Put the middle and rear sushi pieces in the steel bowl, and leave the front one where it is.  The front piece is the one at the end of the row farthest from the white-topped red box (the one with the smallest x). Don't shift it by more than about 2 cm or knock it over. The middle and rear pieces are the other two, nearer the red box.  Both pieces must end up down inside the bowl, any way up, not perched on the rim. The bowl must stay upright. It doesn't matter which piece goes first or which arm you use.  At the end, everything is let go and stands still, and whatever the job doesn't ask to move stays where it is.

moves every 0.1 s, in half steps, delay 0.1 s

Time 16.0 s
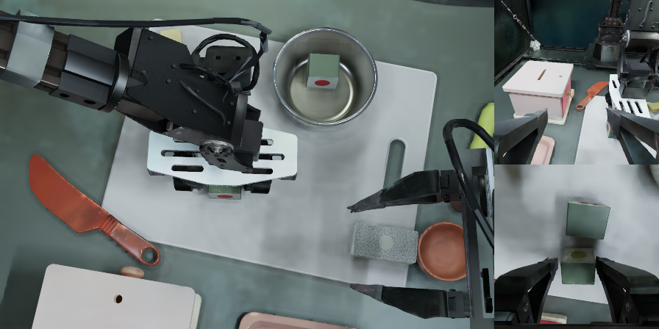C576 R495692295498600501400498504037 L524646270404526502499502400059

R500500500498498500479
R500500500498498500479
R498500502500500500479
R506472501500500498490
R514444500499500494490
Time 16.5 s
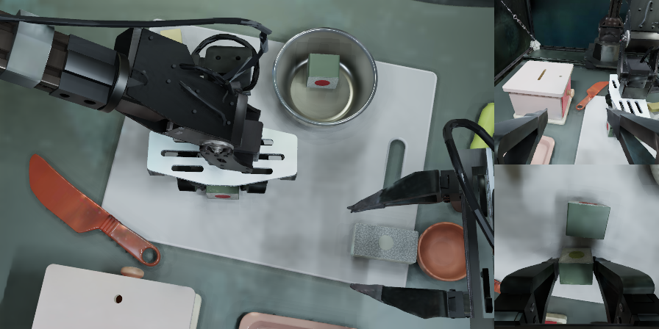C576 R494692295497600501400497504036 L524646270404526502499502400059

R519408503499498492490
R521382507499498492490
R538390530499498494490
R553408552
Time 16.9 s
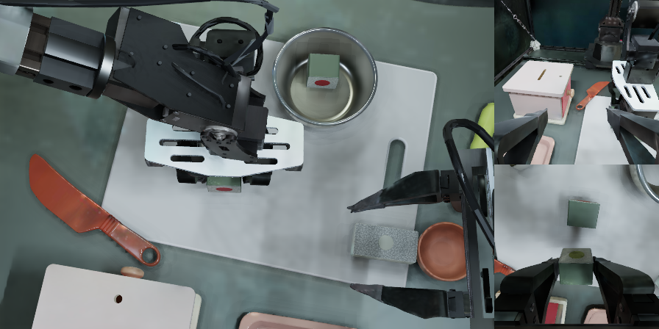C576 R497678295497600501400497504036 L524646270404526502499502400059

R574436575
R583460585
R587478585500500498490
R587486583
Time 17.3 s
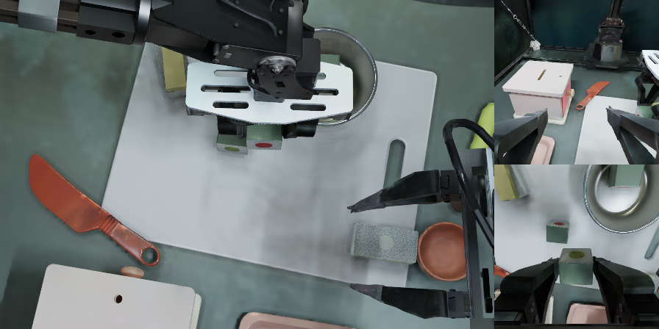C576 R508671306498600501400498504036 L524646270404526502499502400059

R575492569
R565498560
R548500543499500496490
R536502530
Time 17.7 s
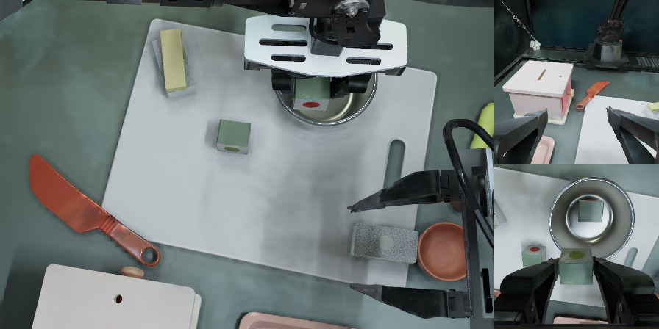C576 R520673317497600501400497505036 L524646270404526502499502400059

R523502516500502498490
R514502510
R510494509
R508486509
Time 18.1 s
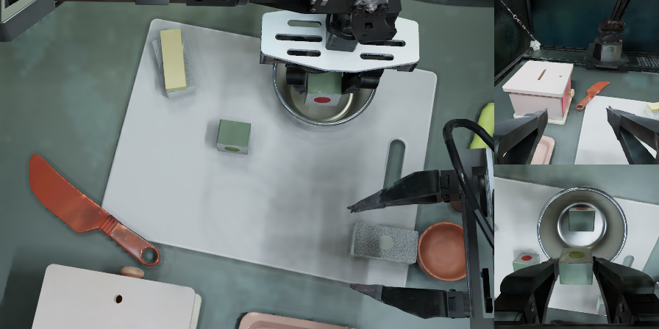C576 R522676318496600501400496505036 L524646270404526502499502400059

R508484509
R508484509
R508484509
R508484509
R508484509
R508484509
R508484509
R507484507
R505488505
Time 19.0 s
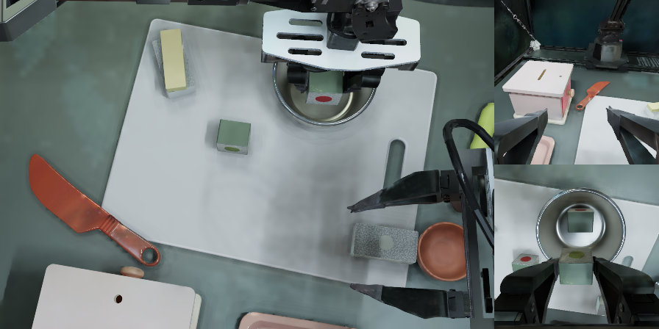C576 R523676319497600501400497506036 L524646270404526502499502400059

R503492504
R502492502
R500492502
R500492502
R500492502
R500492502
R500492502
R502492502
R502492500
R502492500
R502492500
R498512502500500500490
R494532503498500502490
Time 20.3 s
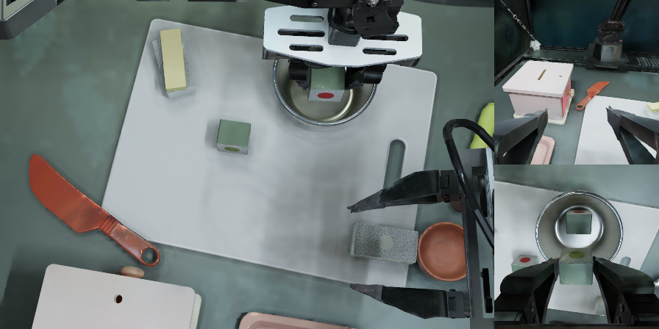C576 R523675320497600501400497506036 L524646270404526502499502400059

R494556503
R492576501
R492580499
R489574498
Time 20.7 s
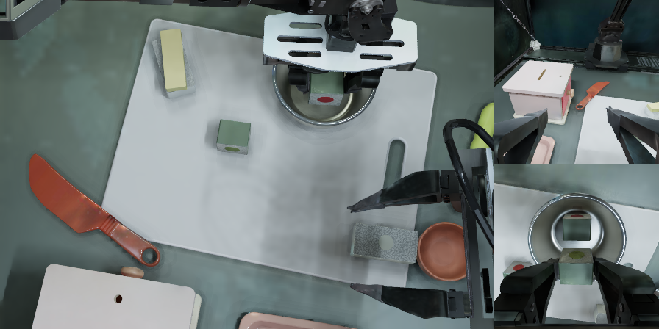C576 R524683320498600500400498506036 L524646270404526502499502400059

R489558498
R489548498
R490538500
R490532500
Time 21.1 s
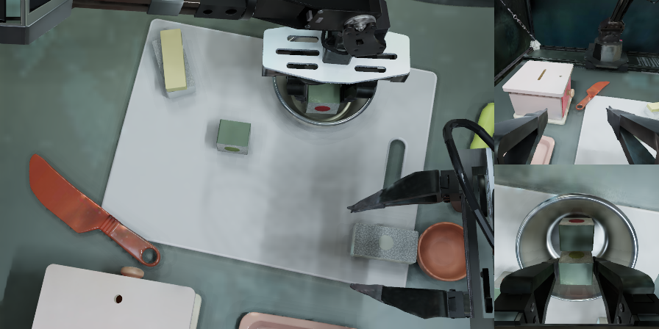C576 R524689320499600500400499506036 L524646270404526502499502400059

R490526500499500506514
R489524498499500506507
R488520498
R491518497
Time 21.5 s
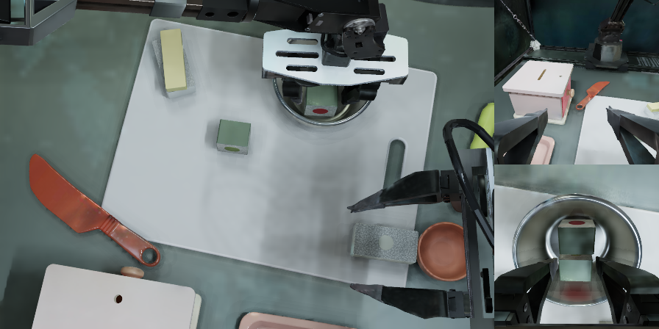C576 R523690320498600500400498506044 L524646270404526502499502400059

R491518497
R491518497
R491518497
R498490498500500502500
R506460499501500496500
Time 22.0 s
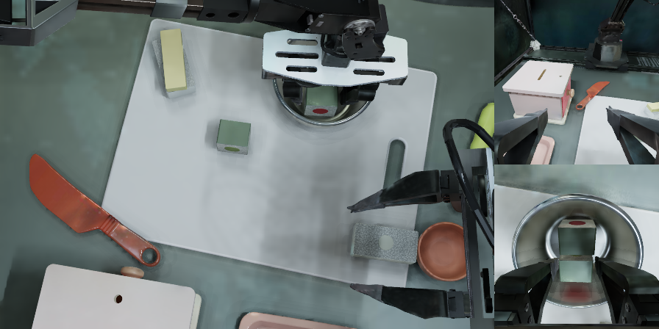C576 R523690320497600500400497506043 L524646270404526502499502400059

R506428499
R508398501501500494500
R488396512501500496516
R468404526500500498516
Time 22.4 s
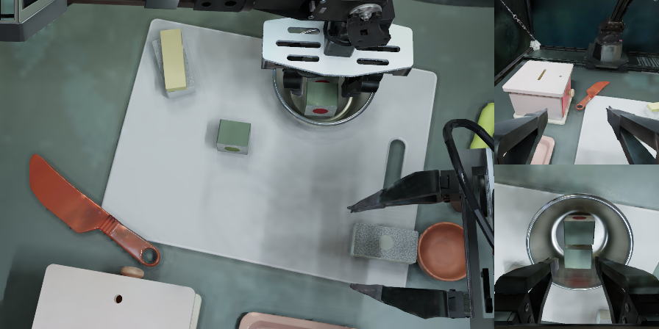C576 R522680320497600500400497506050 L524646270404526502499502400059

R458428538500500498509
R452452543
R465472532
R475482518
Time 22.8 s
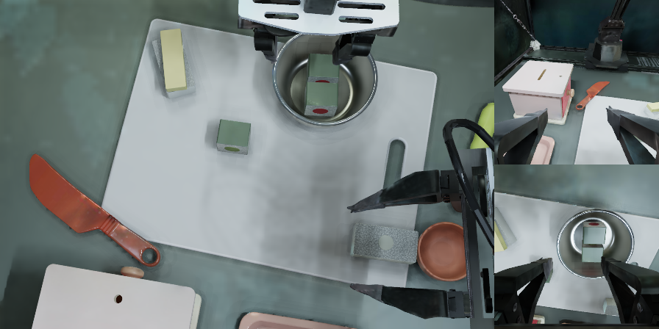C576 R516671327497600500400497505058 L524646270404526502499502400059

R491488506
R500488500
R504488497
R504490497
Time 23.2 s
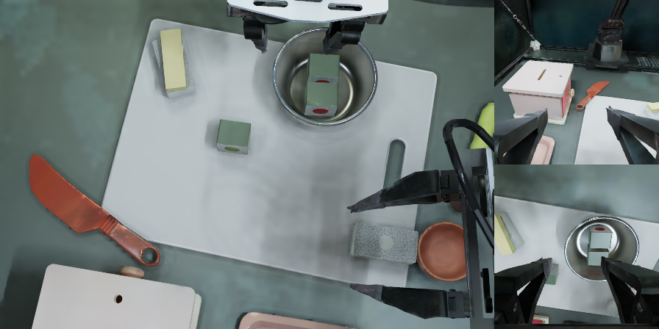C576 R514670328496600500400496505058 L524646270404526502499502400059

R504490499
R504490499
R504490497
R504490499
R504490499
R504490499
R504490499
R504490499
R504490497
R504492497
R502492500
R502492500
R502492500
R502492500
R500494500
R500496500
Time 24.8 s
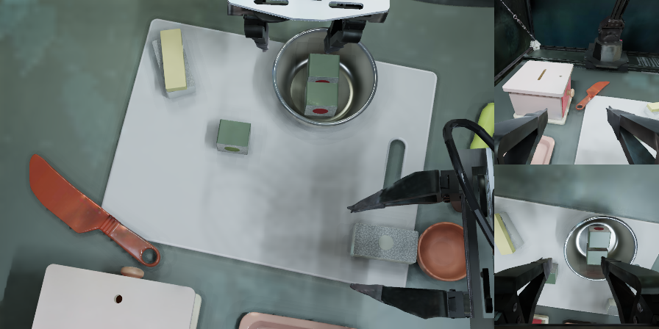C576 R515670328497600500400497505058 L524646270404526502499502400059

hold
hold
hold
hold
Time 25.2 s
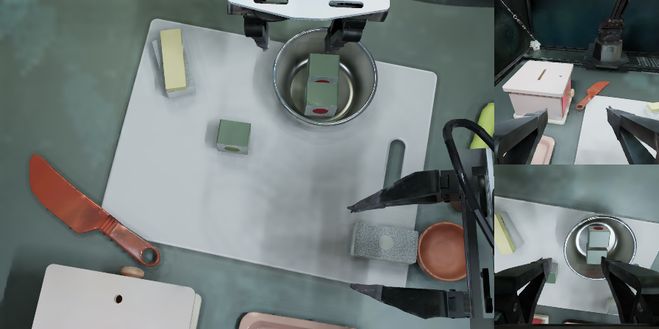C576 R515669328497600500400497505058 L524646270404526502499502400059

hold
hold
hold
hold
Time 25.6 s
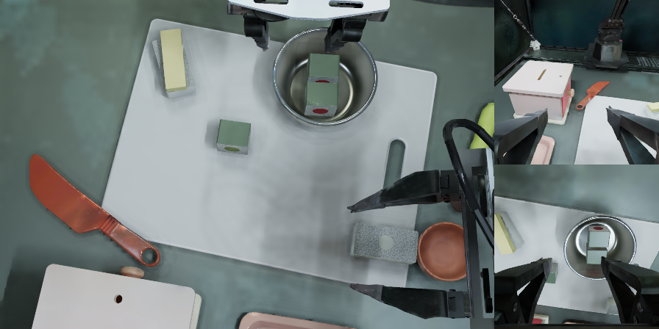C576 R515669328497600500400497505058 L524646270404526502499502400059

hold
hold
hold
hold
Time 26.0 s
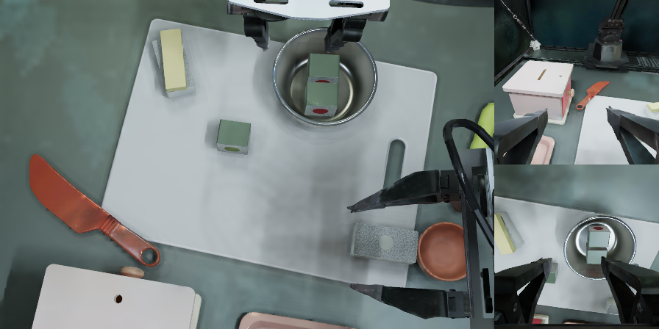C576 R515669328497600500400498505058 L524646270404526502499502400059

done
